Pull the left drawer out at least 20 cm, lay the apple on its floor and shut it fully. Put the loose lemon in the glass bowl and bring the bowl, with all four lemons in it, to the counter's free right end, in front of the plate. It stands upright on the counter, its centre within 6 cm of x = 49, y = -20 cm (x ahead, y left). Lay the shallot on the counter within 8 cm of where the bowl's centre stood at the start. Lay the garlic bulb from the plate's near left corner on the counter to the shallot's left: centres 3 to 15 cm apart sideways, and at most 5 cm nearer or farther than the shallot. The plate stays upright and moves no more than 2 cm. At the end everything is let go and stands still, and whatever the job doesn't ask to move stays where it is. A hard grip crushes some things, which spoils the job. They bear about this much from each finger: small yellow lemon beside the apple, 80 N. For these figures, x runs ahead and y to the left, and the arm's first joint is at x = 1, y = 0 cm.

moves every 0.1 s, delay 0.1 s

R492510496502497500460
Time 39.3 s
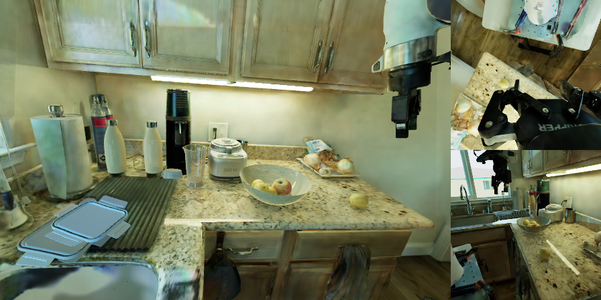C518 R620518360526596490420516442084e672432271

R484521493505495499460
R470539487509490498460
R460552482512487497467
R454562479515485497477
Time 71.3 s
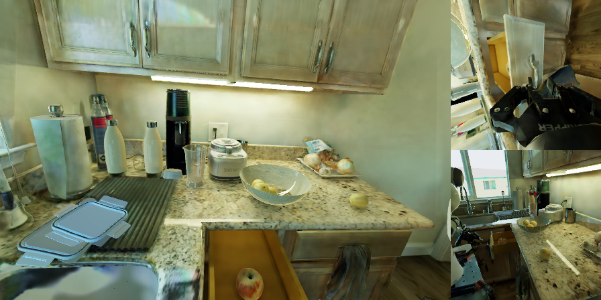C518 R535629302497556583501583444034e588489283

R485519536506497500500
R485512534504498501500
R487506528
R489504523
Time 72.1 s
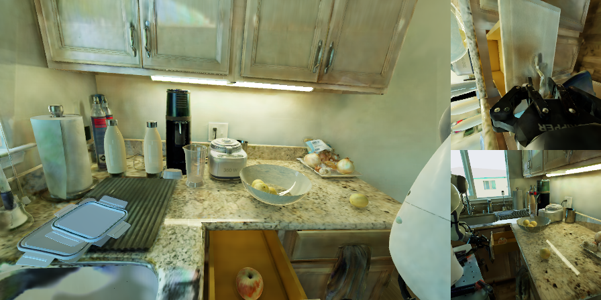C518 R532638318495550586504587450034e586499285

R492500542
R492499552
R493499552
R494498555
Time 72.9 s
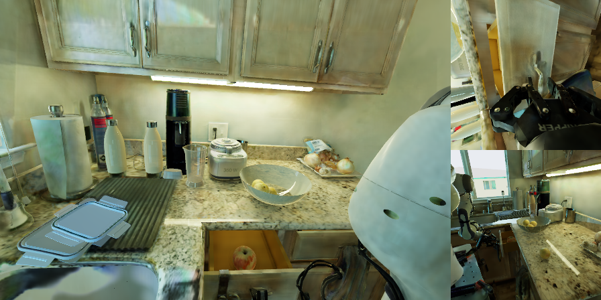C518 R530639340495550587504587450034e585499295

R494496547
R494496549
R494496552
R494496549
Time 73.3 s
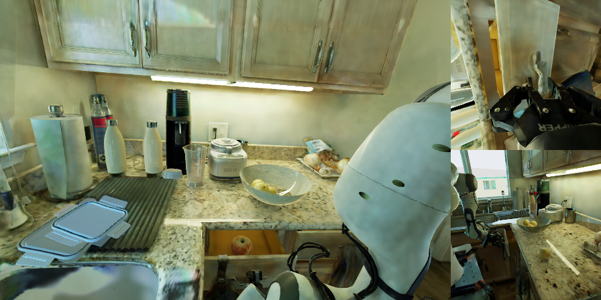C518 R529639352494550586504586450034e586499300

R493497551
R493497553
R493497547
R494497541
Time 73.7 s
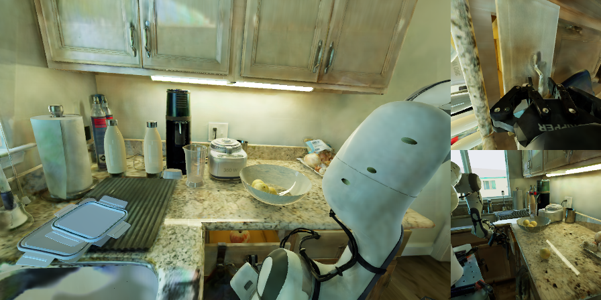C518 R528638365495551586504586449034e586500306

R494498534
R494498528
R494499526
R494499525
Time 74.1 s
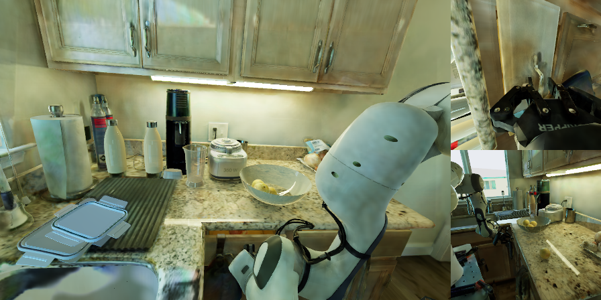C518 R527638373495550586504586450034e587501309

R494499525
R494499525
R494499523
R495499519
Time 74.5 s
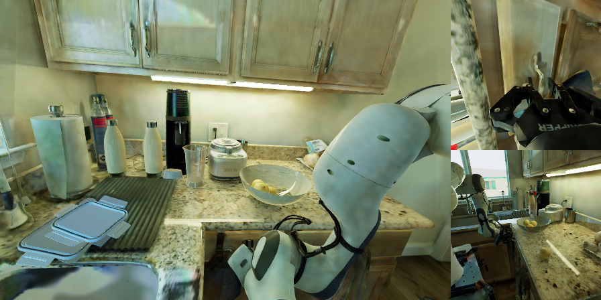C518 R527638378495550586504586450034e587502311

R495499518
R495499518
R495499521
R495498524
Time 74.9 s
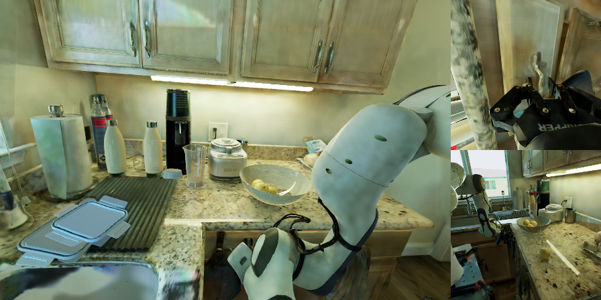C518 R527638379495551586504586449034e587502312

R495498524
R496498524
R496497524
R496497524
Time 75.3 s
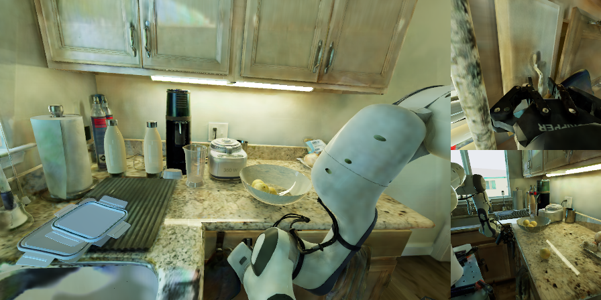C518 R527639379495551586504586449034e587502312

R496497524
R496497524
R496497524
R496497524
R497490510
R499483496
R501470473
R504457449
R513436441499501501540
R522419442496502502540
R533403465493504502540
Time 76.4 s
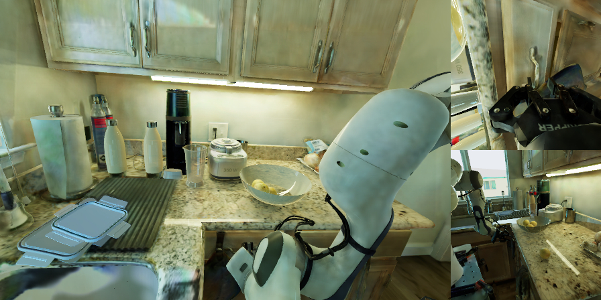C518 R525631367493552585505585448041e588494308

R542394487490505502538
R548391501488506502528
R551393504485506502519
R556398504484505502510
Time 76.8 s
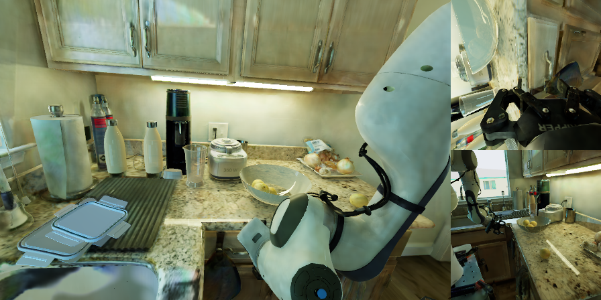C518 R530605362496559581500581441078e598468307

R559402503484504502500
R570413506483504502500
R580424509483504502500
R592443515484504502500
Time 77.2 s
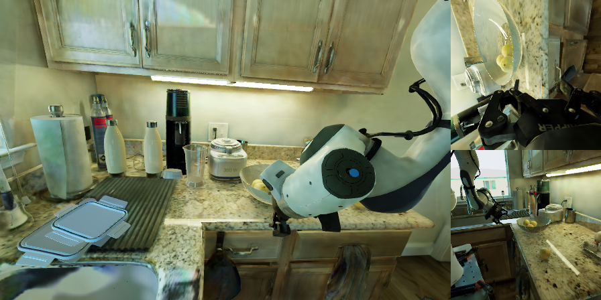C518 R543579366499571570494570429084e620445309

R599459518485504503500
R603476520485504503500
R604487520485504503500
R602492520486504502500
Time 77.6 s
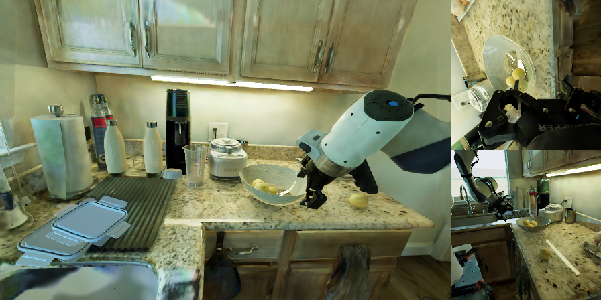C518 R569569375501582558489558419084e643433307

R599494520487504503500
R596494520487504503500
R593494520487504503500
R592494520487504503500
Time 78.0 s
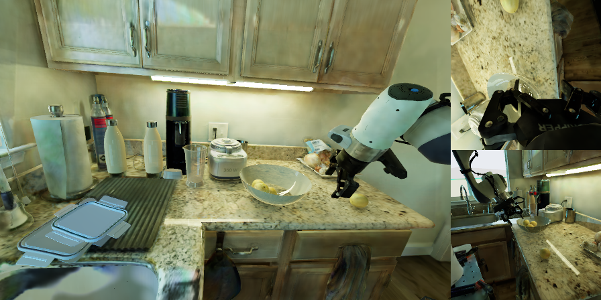C518 R598568384502589545483545412084e658430306

R590495519487504503500
R589496519487503504500
R587496518488503504500
R580506523487503504500
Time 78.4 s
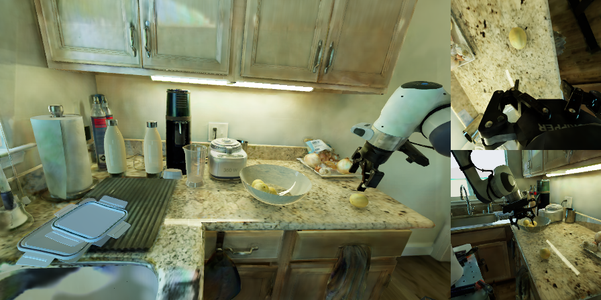C518 R626568394503595532477532408084e669429304

R573516528486503504500
R550533532486502503500
R530539534488501500500
R513541532491500497500e414519553
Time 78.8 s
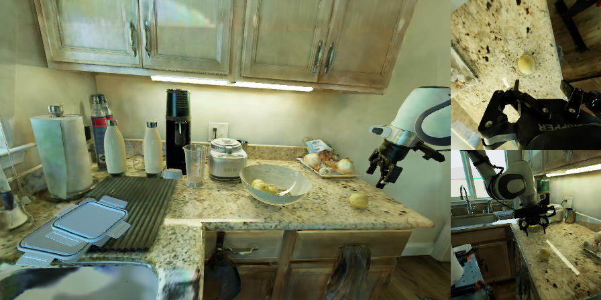C518 R648571402496598519470517406084e671430308

R506542531493499495500e414523552
R505541528493499494500e425527549
R504533519494499495500
R504522510495499496500
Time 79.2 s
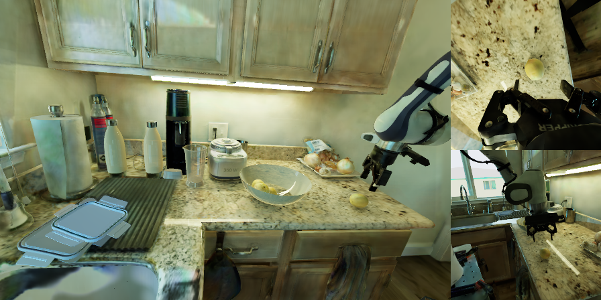C518 R650580410497599515469513406084e653434320

R502511503496499499500
R499504499496499501500
R497500497497500502500
R496500496497500502500
